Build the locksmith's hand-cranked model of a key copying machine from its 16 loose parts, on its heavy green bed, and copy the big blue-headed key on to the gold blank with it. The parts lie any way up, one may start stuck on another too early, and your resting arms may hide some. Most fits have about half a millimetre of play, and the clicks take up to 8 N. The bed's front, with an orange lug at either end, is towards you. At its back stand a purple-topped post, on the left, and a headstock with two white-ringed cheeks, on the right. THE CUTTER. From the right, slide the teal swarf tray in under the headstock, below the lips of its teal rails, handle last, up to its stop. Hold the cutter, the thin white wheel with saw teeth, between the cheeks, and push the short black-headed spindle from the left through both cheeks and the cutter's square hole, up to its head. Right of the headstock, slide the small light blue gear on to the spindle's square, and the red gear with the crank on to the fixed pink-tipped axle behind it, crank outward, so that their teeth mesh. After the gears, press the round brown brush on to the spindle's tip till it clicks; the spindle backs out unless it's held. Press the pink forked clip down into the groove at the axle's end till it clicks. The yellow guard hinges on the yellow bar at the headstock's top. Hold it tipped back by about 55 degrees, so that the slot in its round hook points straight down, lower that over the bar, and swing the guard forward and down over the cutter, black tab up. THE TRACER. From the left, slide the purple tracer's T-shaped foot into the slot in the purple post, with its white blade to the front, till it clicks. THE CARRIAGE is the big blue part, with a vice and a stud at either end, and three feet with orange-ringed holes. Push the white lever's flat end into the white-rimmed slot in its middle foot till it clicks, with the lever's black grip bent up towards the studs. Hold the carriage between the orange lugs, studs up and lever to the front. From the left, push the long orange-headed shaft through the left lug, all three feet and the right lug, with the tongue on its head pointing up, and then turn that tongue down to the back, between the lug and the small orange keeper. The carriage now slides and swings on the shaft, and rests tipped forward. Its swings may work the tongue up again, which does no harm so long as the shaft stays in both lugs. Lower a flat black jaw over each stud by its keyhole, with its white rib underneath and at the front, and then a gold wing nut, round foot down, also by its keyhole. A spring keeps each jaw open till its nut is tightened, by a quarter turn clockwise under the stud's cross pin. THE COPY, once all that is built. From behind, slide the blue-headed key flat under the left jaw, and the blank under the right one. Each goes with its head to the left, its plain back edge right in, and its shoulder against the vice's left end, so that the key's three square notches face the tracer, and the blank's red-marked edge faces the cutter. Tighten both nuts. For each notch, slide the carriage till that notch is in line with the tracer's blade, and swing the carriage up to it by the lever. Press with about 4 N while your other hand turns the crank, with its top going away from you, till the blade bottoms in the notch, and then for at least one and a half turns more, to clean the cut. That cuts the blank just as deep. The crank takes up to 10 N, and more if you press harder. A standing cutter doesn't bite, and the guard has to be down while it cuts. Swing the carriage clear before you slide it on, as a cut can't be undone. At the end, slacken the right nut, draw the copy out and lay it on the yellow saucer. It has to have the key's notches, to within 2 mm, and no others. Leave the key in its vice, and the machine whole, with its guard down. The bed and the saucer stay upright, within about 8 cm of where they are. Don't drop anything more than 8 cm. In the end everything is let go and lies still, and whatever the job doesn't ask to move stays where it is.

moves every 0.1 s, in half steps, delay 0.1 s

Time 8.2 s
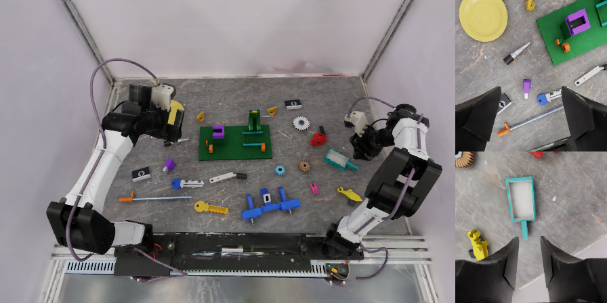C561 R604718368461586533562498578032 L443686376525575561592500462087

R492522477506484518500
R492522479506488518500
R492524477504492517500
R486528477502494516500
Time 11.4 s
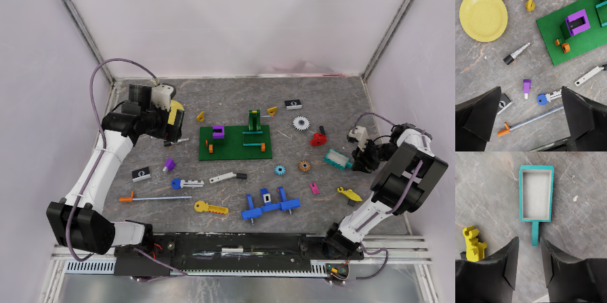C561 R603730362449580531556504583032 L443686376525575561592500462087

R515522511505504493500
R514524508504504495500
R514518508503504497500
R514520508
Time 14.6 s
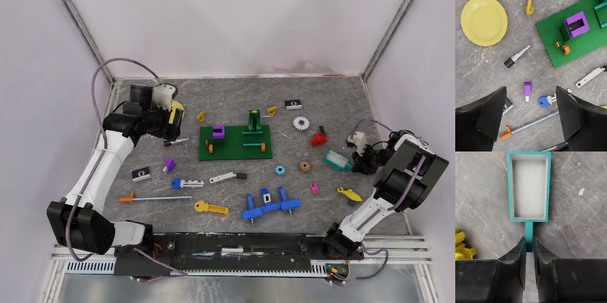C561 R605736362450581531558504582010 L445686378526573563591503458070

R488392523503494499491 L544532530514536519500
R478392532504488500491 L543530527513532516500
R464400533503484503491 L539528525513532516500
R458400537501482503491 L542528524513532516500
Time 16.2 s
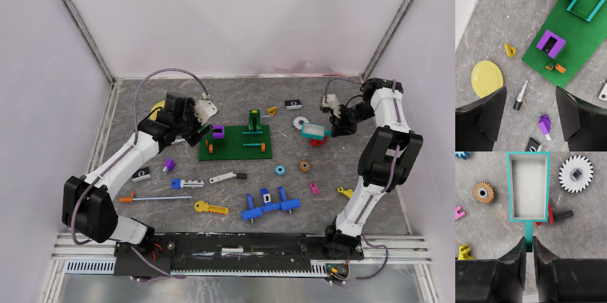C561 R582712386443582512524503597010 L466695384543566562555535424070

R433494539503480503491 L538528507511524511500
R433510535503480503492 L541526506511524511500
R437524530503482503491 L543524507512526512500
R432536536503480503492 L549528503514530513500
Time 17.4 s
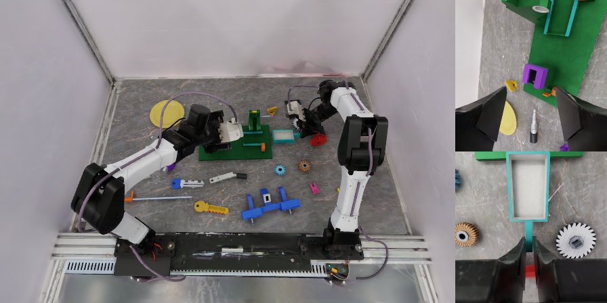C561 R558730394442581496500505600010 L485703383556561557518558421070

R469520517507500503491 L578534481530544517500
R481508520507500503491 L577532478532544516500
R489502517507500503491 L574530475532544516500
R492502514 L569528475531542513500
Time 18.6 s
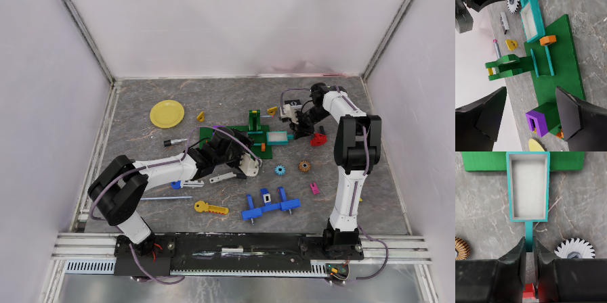C561 R554734396442582498499502600010 L506711374570553548478580444070

R497496501 L522522483505514504500
R497496501 L524526480504514506500
R497496501 L521526481504514506500
L515524485502510505500
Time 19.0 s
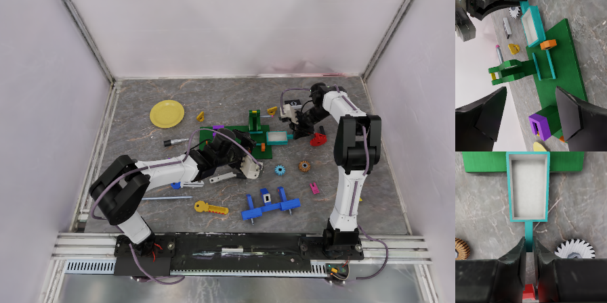C561 R553734396442581498499502600010 L508711373571552547475582448070

L509522489500508504500
L508520491498506504500
L508522491498506504500
L508522491497506503500
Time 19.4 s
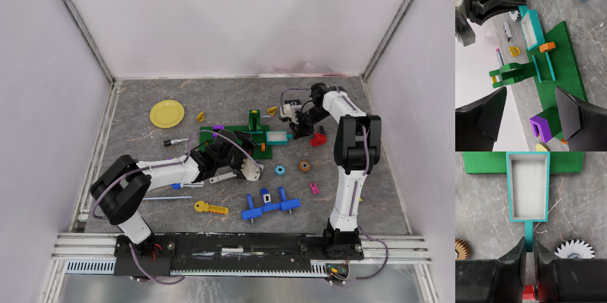C561 R553733396441581498499502600010 L509711372572552546473582450070

L506520492497504503500
L503514493
L504504495
L503500497
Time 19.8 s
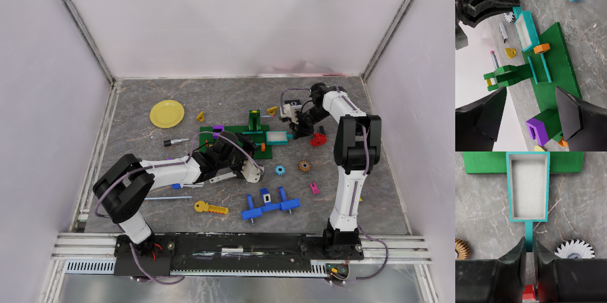C561 R553733396441581498499502600010 L509714371571554545471581449070

hold
hold
hold
hold
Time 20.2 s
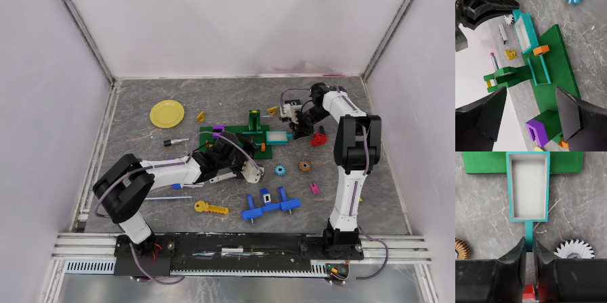C561 R553733396441581498499502600010 L510714371572554544471581449070

hold
R496502500
R491504501
R487504501
R485506500499498502491
R490506498
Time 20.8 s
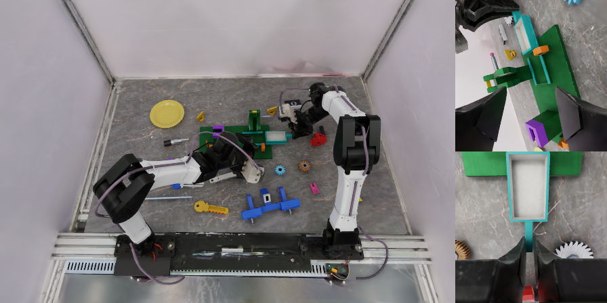C561 R552733396441581498499502600010 L510714371572554544471581449070

R494506498
R496506498
R498506499
R498506499
R498506499
R498506499
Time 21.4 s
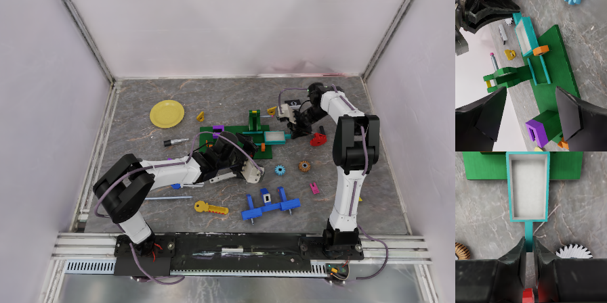C561 R551733396441581498499502600010 L510714371572554544471581449070

R498504499
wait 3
R496502498
R496502498
R494502498
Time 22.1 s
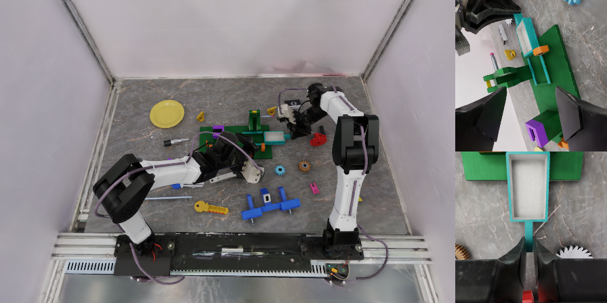C561 R551734396441580498499502600010 L510714371572554544471581449070

R493502497
R494502498
R494502498
R498502499
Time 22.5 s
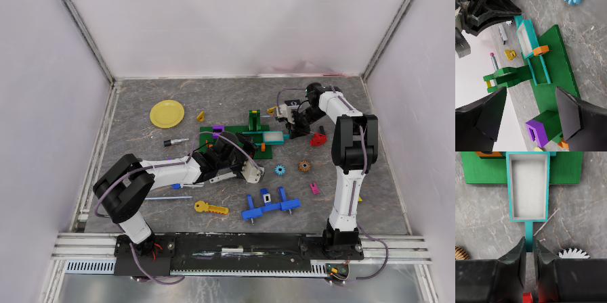C561 R550734396441580498498501600010 L510714371572554544471581449070

R499502502
R498502504
R499500506
R498500506
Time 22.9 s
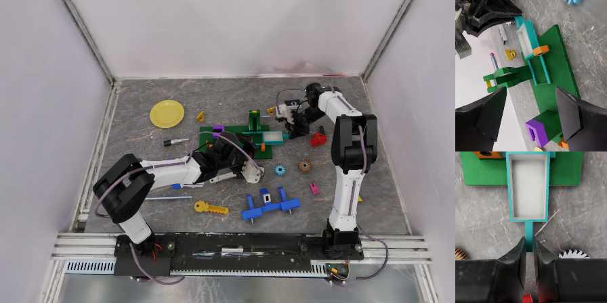C561 R549734396440580498498502600010 L510714371572554544471581449070

R497500503
R496500500
R494500499
R492500499
R491500496
R491500496
R491500496
R491500496
R491500496
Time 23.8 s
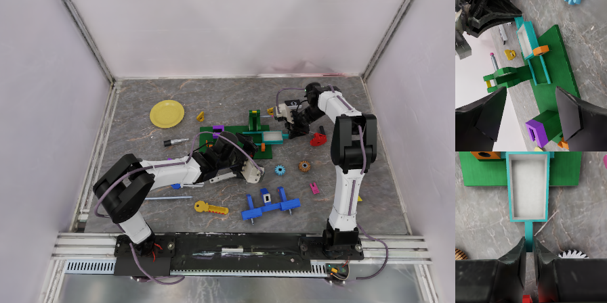C561 R549734396440580497499502600010 L510714371572554544471581449070

R493500497
R493500497
R494500499
hold
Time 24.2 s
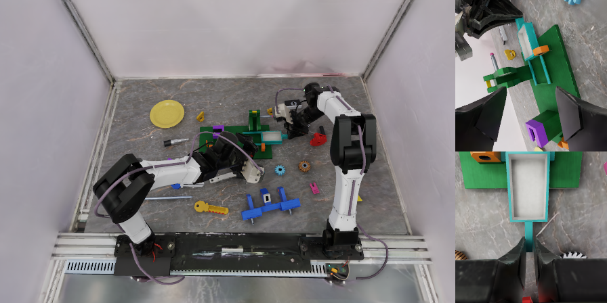C561 R548734396440580498499502600010 L510714371572554544471581449070

hold
hold
R491498501
R483496499
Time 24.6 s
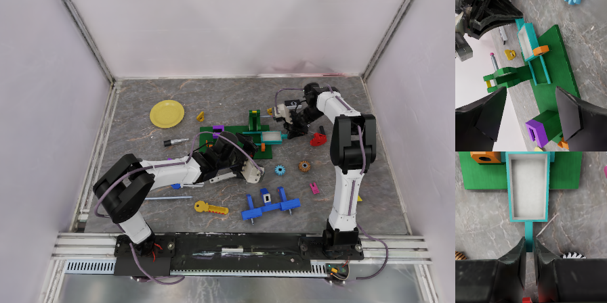C561 R548734396440580498499502600010 L510714371572554544471581449070

R474496500
R468498499
R468498499
R478496500
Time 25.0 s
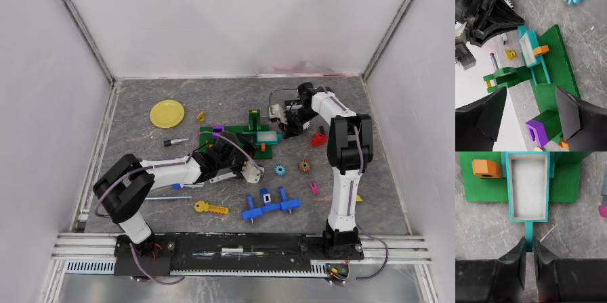C561 R543734396441581498497501600010 L510714371572554544471581449070

R486498498
R483498499
R474496500
R472498499501500503491
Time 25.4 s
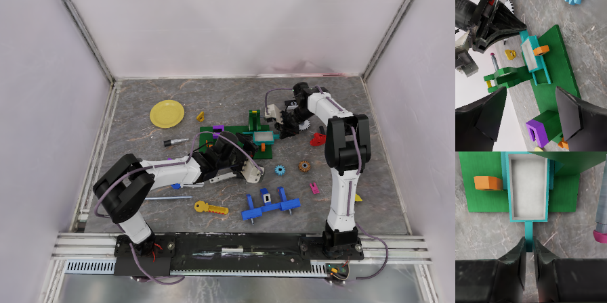C561 R539734396441581498498502600010 L510714371572553544471581449070

R478496500
R487496501
R483496499
R476496501
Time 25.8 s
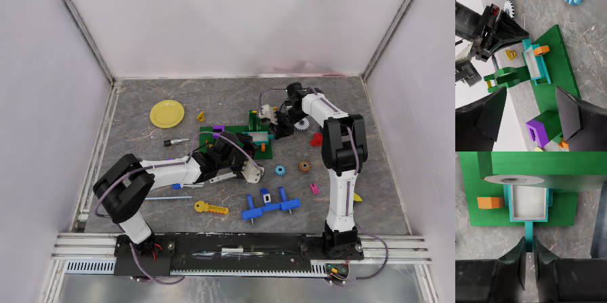C561 R534734396441581498498501600010 L510714371572553544471581449070

R484496502
R493496501
R493496501
R488496502
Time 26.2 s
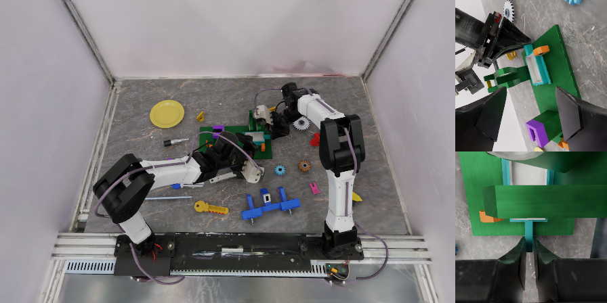C561 R531734396441581498499501600010 L510714371572553544471581449070

R488496502
R488496502
R495498502
R501498503500500500491
R504498502
R503498503
R503498503
hold
hold
R503498503
R503498503
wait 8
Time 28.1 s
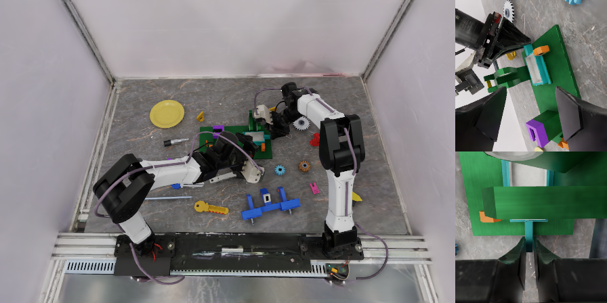C561 R531734396441581498499502600010 L510714371572553544471581449070

hold
R502498501500502500514
R502498501500502500508
R502500501500502500507
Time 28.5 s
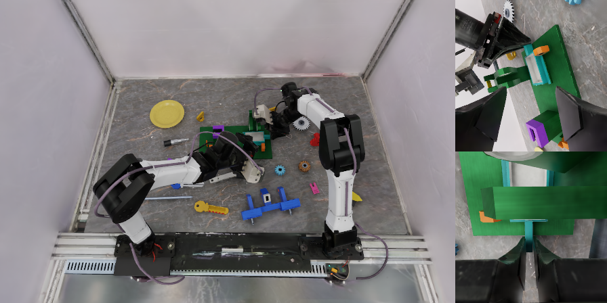C561 R531734396441581498499502600015 L510714371572553544471581449070

hold
hold
hold
hold
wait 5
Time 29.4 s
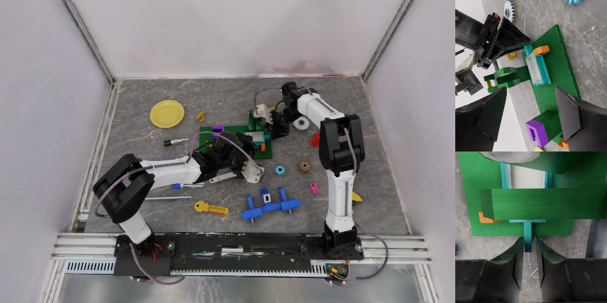C561 R531734396441581498499501600018 L510714371572553544471581449070

hold
hold
hold
hold
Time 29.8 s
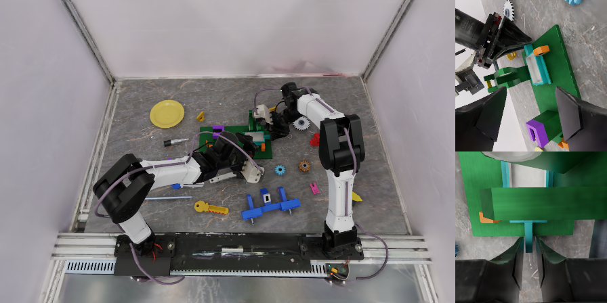C561 R531734396441581498499502600018 L510714371572553544471581449070

hold
R505474498
R509450495498500499500
R510432498
R510414502
R509426504
R510446498
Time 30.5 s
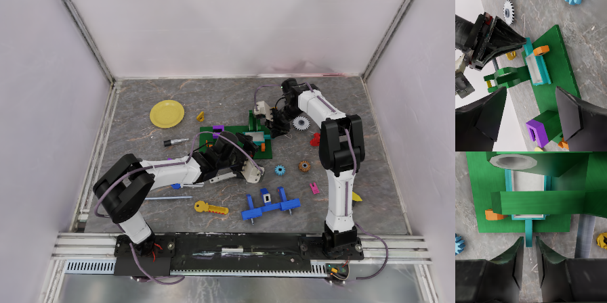C561 R531729397441581497499503600018 L510714371572553544471581449070

R511464494
R510472496
R509470499
R509470504506500502500
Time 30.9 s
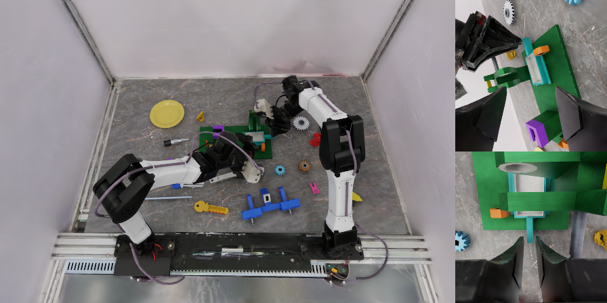C561 R531727396442581496499505600018 L510714371572553544471581449070

R507472505506500502500
R506476507508500501500
R500486504
hold
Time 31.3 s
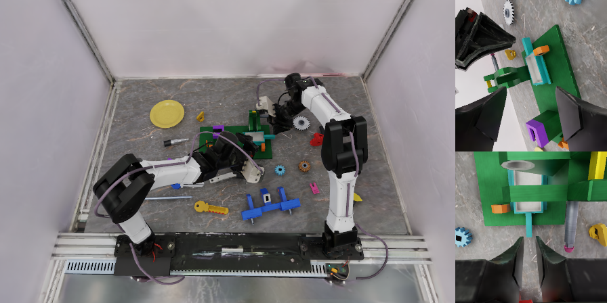C561 R532723396441581498500502600018 L510714371572553544471581449070

R498506499
R499510497
R499510497
R499510497
R500510496
R500510496
R500510496
R500510496
R499508497
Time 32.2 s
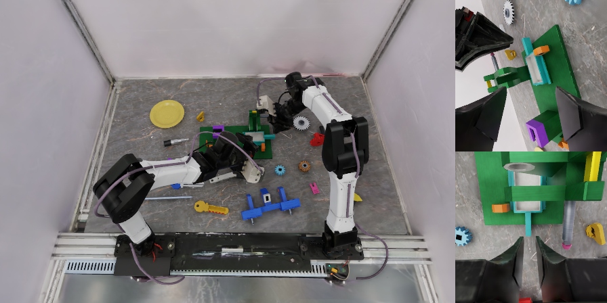C561 R532722396441581499500501600018 L510714371572553544471581449070

R498506499
R498506499
R498504499
R498504499
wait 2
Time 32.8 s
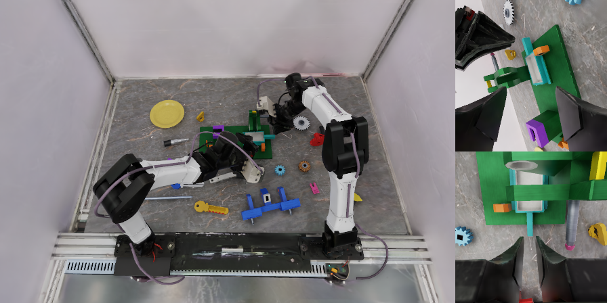C561 R533723396441581498500502600018 L510714371572553544471581449070

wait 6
R524498495499498491515
R547494487498498480515
R575486482501496468511
R598478479500494459500
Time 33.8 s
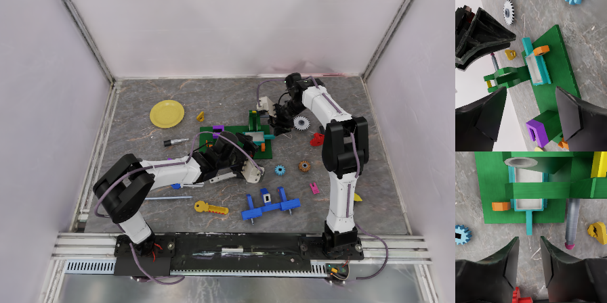C561 R534723396444583498499502600032 L510714371572553544471581449070

R589472484502496464500
R596458484505494463500
R599446486509492463500
R591442486510492465500
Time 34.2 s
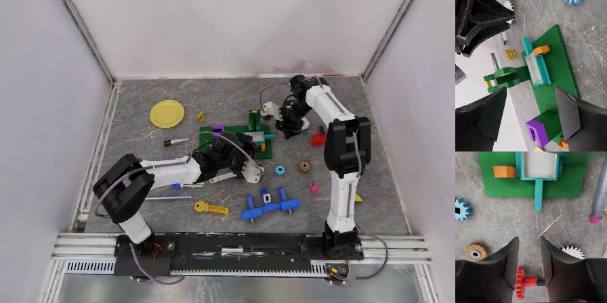C561 R545725393457590495497505600032 L510714371572553544471581449070

R599436488511492463500
R605438484511492459500
R594446483507492462500
R595448482507494464500
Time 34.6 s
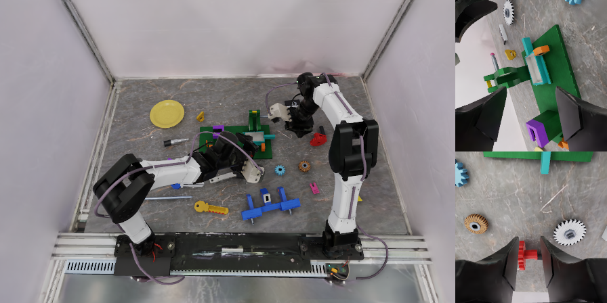C561 R556721392472596497495502600032 L510714371572553544471581449070

R587452478504494465500
R583456479503494467500
R568462479503494473500
R561472480501496477500
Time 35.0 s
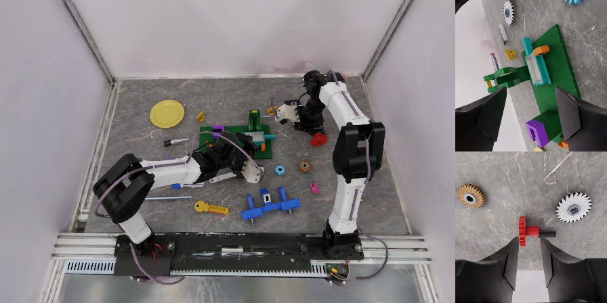C561 R566717391485599499492500600032 L510714371572553544471581449070

R554480481502496481500
R550484484503498484500
R544482488504498486500
R535482495505498487500
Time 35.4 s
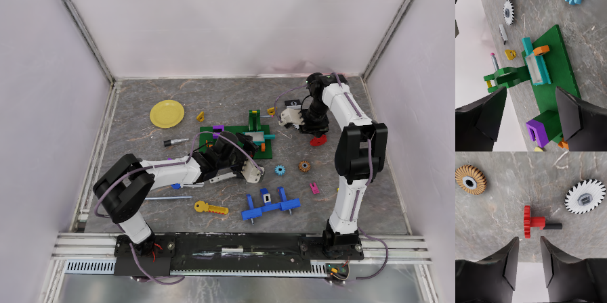C561 R571718389491600497491503600032 L510714371572553544471581449070

R529484499507498490500
R526488500508498492500
R524490499507498494500
R523486501507500494500
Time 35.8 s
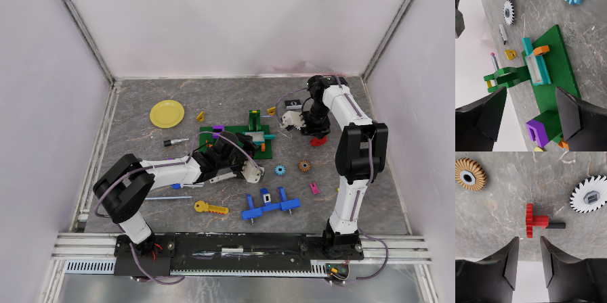C561 R573720389493600496490503599032 L510714371572553544471581449070

R521478502507500494500
R519476502507500494500
R520474500507500494500
R520474500507500494500
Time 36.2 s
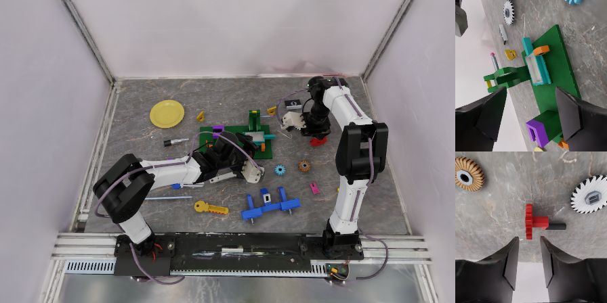C561 R573721389493600497490503599032 L510714371572553544471581449070

R518474499507500494500
R516476498504500495500
R512484498
R505494498
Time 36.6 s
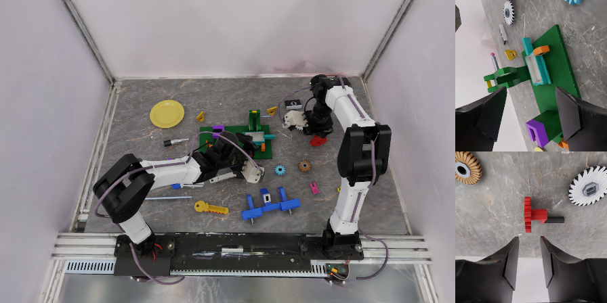C561 R575718389495600500490499600032 L510714371572553544471581449070

R502502496
hold
hold
hold
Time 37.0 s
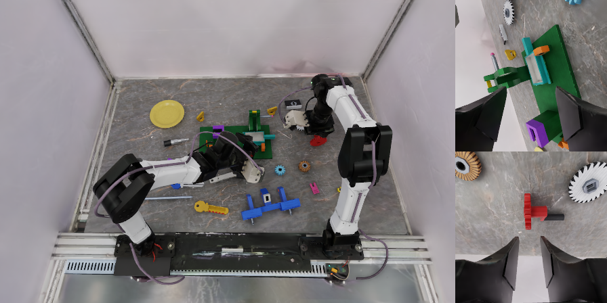C561 R576717389496600500490499600032 L510714371572553544471581449070

hold
hold
hold
hold
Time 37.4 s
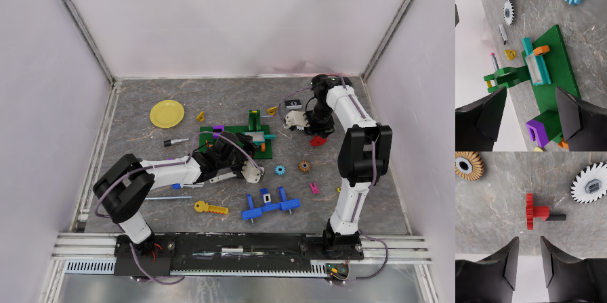C561 R576717389496600499490500600032 L510714371572553544471581449070

hold
R503520503
R507534503
R510546502499498502500
R509546499
R507544503
R506540507
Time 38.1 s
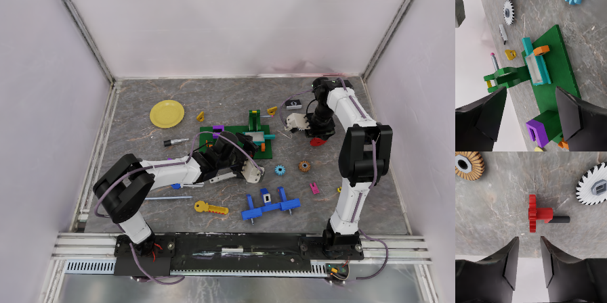C561 R577720388496600498490501599032 L510714371572553544471581449070

R505542504
R506540502
R504542502
R504542502
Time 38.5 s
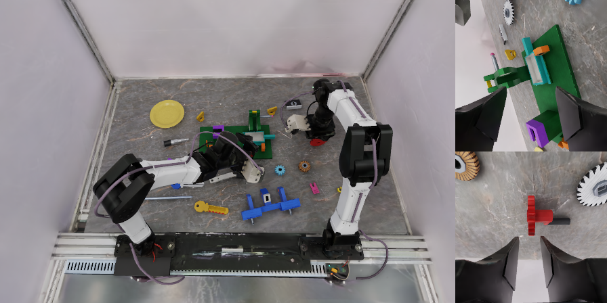C561 R578722388496600499490500599032 L510714371572553544471581449070

R504544500
R505542498
R504536500
R502530501
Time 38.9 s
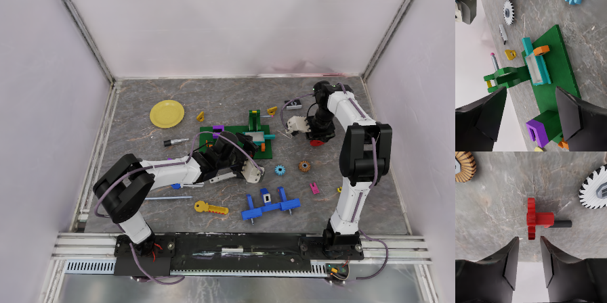C561 R579725388496600499489500599032 L510714371572553544471581449070

R500526500
R499526497
R499526497
R499524497
